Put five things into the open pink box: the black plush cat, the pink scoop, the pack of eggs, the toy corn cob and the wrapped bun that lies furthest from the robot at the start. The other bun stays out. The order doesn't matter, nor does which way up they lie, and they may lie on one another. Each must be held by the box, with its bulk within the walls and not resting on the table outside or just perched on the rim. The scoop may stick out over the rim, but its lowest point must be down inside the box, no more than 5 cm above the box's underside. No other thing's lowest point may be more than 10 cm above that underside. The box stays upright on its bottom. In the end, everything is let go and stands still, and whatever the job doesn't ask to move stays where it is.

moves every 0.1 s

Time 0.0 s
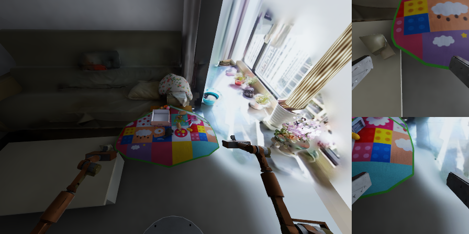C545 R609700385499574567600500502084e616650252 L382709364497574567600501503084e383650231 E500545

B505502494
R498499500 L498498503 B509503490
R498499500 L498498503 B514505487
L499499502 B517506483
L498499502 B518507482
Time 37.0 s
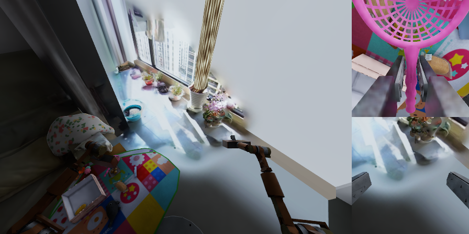C545 R607704381499574567600500502084e613654248 L389716330500600500598500481011e369651246 E500545

L462521466499500498500e482500461
L430532437499500498500e470495432
L412530422e465487417
L414520424500499502500e470481424
L441508448500499503500e481484449
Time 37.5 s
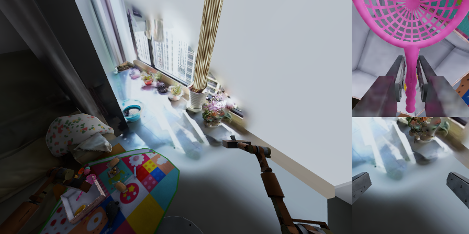C545 R606704381499575567600499502084e613654248 L353728297501600499598499481011e358646216 E500545

L476502478e492493480
L496500496
hold
hold
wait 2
L500506500
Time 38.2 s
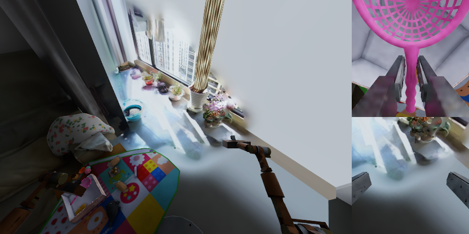C545 R607704381499575567600499502084e613654248 L350729294500600500598500481011e356645211 E500545

L500512500
L500514500
L501508501
L500507501
L500511501
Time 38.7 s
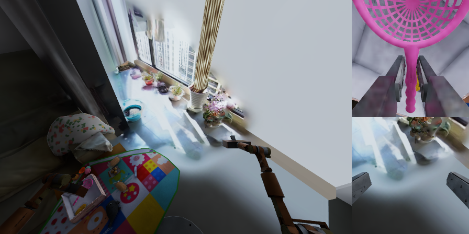C545 R607704381499575567600499502084e613654248 L350735294500600500598499481011e357645212 E500545

L500511501500501500500
L500509501
L500508500
L500508500
L500507501
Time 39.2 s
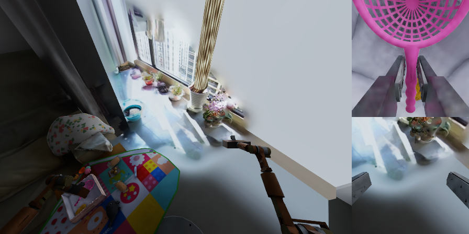C545 R607704381499575567600499502084e613654248 L350739295501600500598499480011e358646213 E500545

L500506501
L500506500
L500506500
L500504501
L500503501500501500500
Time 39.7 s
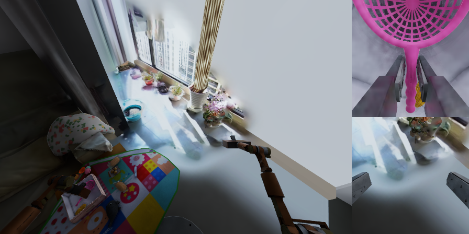C545 R607704381499575567600499502084e613654248 L350742295501600500598499480011e358646214 E500545

L500504500
L500505500
L500505501
L500504501
L500504501
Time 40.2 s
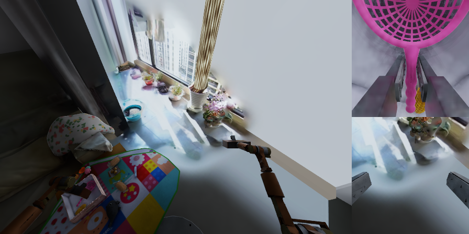C545 R607704381499575567600499502084e613654248 L350744295501600500598499479011e359646215 E500545

L500504500
L500504500
L500505501
L500504501
hold
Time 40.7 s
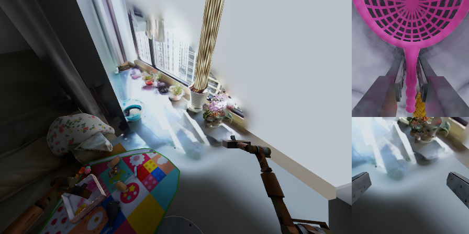C545 R607704381499575567600499502084e613654248 L350747295501600500598499479011e359647216 E500545

hold
hold
hold
L500500500501501500540
L500500500501501500540
L501500501500500500540
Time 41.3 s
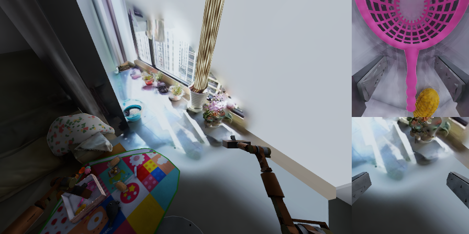C545 R607704381499575567600499502084e613654248 L350747295501600501598500479058e359647216 E500545

L500500500499500500533
L500499500500500500517
hold
hold
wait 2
L500479500
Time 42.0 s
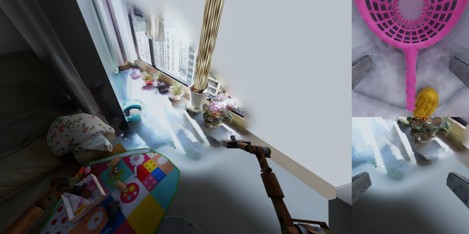C545 R607704381499575567600499502084e613654248 L350747295501600500598500478083e359647216 E500545

L500459500
L512454495500492500500
L525455489500484500500
L536463484500483500500
L541468482500482500500
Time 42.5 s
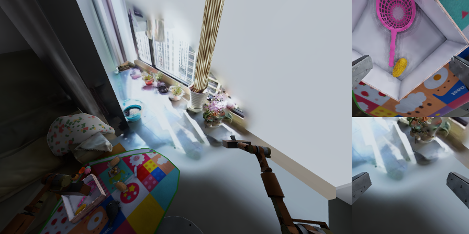C545 R607704381499575567600499502084e613654248 L361722291500600501600500501083e365647207 E500545

L524483489500490499500
L506497497
hold
hold
hold
L504502498500499500500e502500499
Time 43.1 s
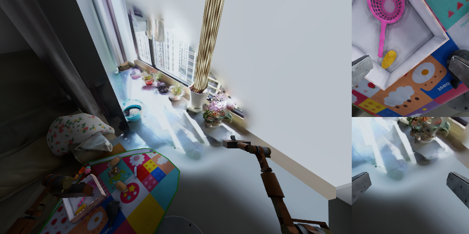C545 R607704381499575567600499502084e613654248 L366720289501600500600499507083e370647204 E500545

L515508494499495501500e507500495
L527515487499491501500e513500490
L539520482499489501500e519499485
L547521478499487500500e522499484
L553520477500486500500e523498482
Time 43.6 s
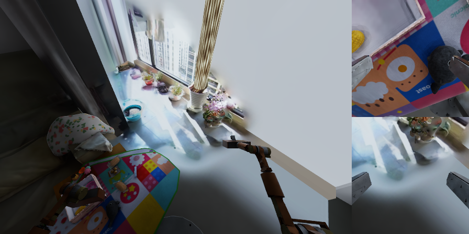C545 R607704381499575567600499502084e613654248 L384728281499600499596501528083e378647198 E500545

L552517478500487500500e523497483
L548513480501489499500e521497485
L539508485501491499500e517497488
L524504490500495499500e510498494
L509501496e504499498
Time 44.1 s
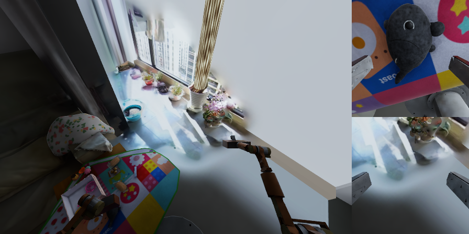C545 R607704381499575567600499502084e613654248 L404733273501600500590500543083e386646193 E500545

hold
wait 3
L498504504
L497507506
L496507506e478502512
L497507506e473501513
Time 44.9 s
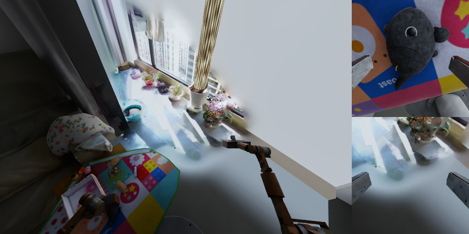C545 R607704381499575567600499502084e613654248 L403736275500600500590500544083e382646195 E500545

L496505505
L499505502
L500506501
L500506500e486499507
L500506500e483499507
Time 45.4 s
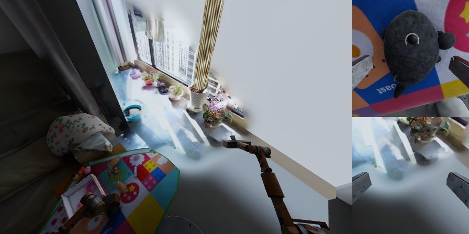C545 R607704381499575567600499502084e613654248 L402739276500600500590500543083e377646198 E500545

L499505501
L500505501
L500503500
L500503500e491499504
L500504500e489499506
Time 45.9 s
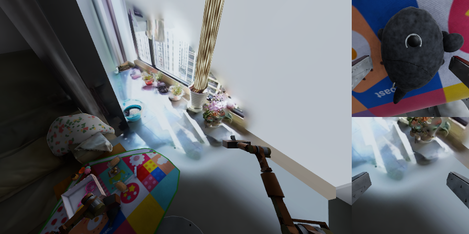C545 R607704381499575567600499502084e613654248 L402741276500600499590500543083e374646200 E500545

L500505500
L500505501
L500504501
L501504500
L501504500
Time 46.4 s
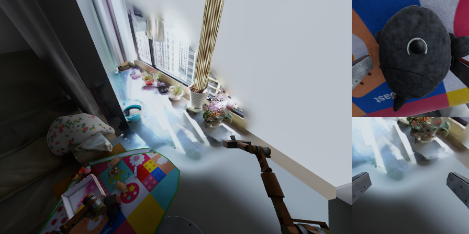C545 R607704381499575567600499502084e613654248 L402744276500600500590500543083e373646201 E500545

L500504500e493500505
L500503501e492499505
hold
hold
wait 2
L500500500500500500495
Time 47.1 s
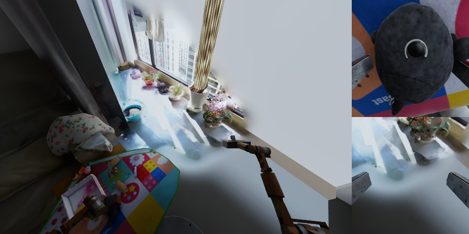C545 R607704381499575567600499502084e613654248 L402745276500600500590500543081e371646202 E500545

L500500500500500500495
L501500500500500500493
L500500500500500500493
L500500500500500500493
L500500500500500500493
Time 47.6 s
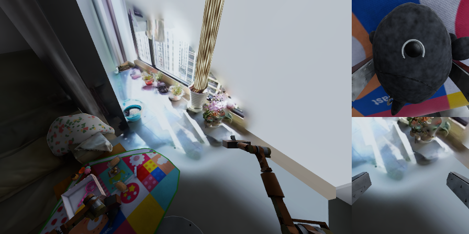C545 R607704381499575567600499502084e613654248 L402745276500600500590500543068e371646202 E500545

L500500500500500500493
L500500500500500500493
L500500501500500500493
L500500500500500500493
L500500500500500500493
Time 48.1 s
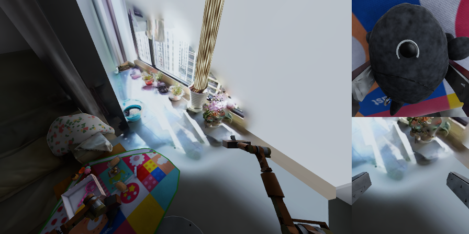C545 R607704381499575567600499502084e613654248 L402745276500600500590500543058e371646202 E500545

L500500500500500500495
L500500500500500500495
L500482500500500500506
L500465501
L487458504500498500500
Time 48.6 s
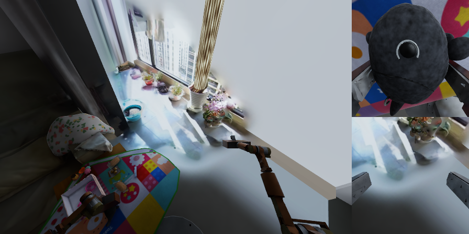C545 R607704381499575567600499502084e613654248 L402735277501600500590499544058e369645201 E500545

L473456507500495500500
L463462512501497501500
L459468513
L475482508
L494496502
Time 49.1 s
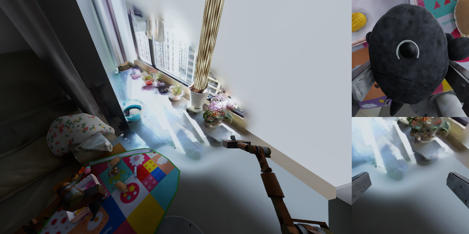C545 R607704381499575567600499502084e613654248 L386719281499600501588500547058e359642201 E500545

hold
hold
L489503504e497500503
L461510513498501501500e489499510
L431514522498501502500e482499517
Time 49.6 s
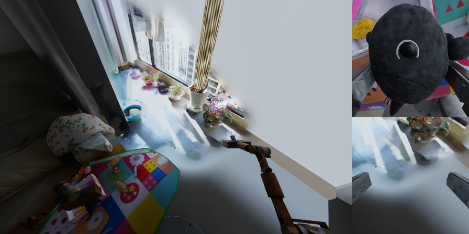C545 R607704381499575567600499502084e613654248 L375723283499600498589502546058e357642203 E500545

L414512529e477497520
L413507528500498500500e477496521
L426502524501498498500e481496519
L455499516502499498500e488497512
L483499507e496499504
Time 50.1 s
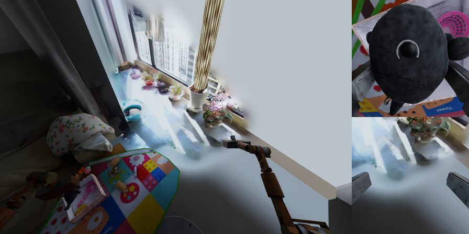C545 R607704381499575567600499502084e613654248 L339725294500600499588500547058e347640211 E500545

L498500502
hold
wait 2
L499504500500493500500
L497508500500487500500
L499511500500493500500
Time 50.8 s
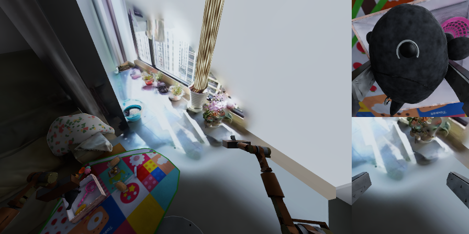C545 R607704381499575567600499502084e613654248 L338728294500600499583500556058e349641212 E500545

L500513500
L500511500
L500510500
L501511500
L500510501
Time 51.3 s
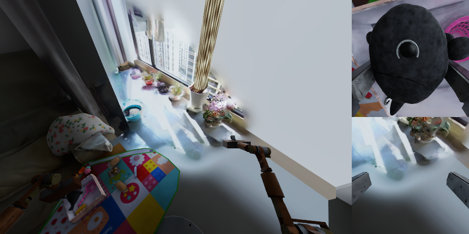C545 R607704381499575567600499502084e613654248 L338734294500600500582500557058e351642213 E500545

L500508501
L500507500
L500506500
L500506501
L500506501
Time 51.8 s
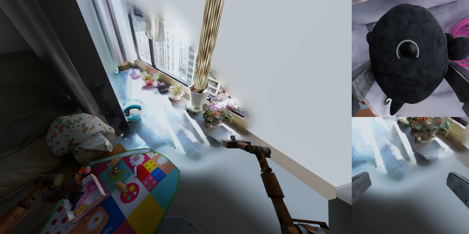C545 R607704381499575567600499502084e613654248 L338738294500600500582500557058e352643214 E500545

L500505500
L500505500
L501503500
L500503500
L500504500
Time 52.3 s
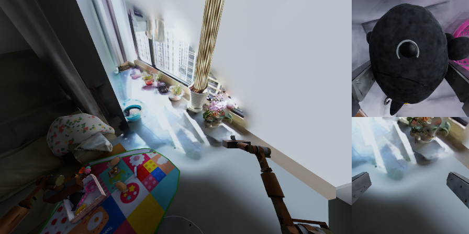C545 R607704381499575567600499502084e613654248 L338740294500600500582500557058e352643214 E500545

L500505500
L500505501
L500504500
L500504500
L500505500
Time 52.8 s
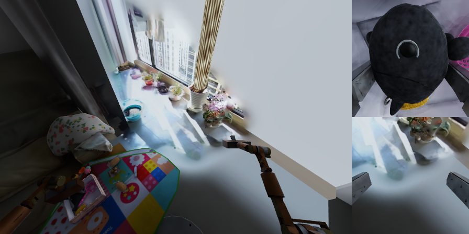C545 R607704381499575567600499502084e613654248 L338743294500600500582500557058e353644215 E500545

L500504500
L500502500
L500501501
hold
hold
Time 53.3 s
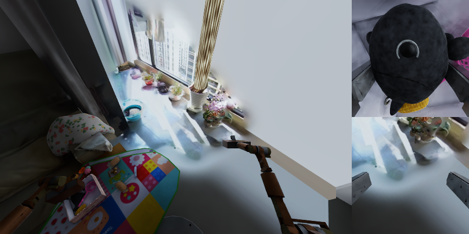C545 R607704381499575567600499502084e613654248 L338743294500600500582500557058e353644215 E500545

hold
hold
L500500500500500500516
L500500500500500500516
hold
hold
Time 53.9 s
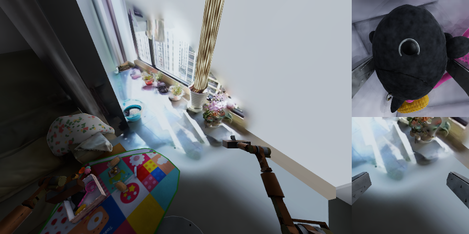C545 R607704381499575567600499502084e613654248 L338743294500600500582500557074e353644215 E500545

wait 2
L500479500
L500458500
L508454511500508500500
L515455522500516500500
L520461532501518500500
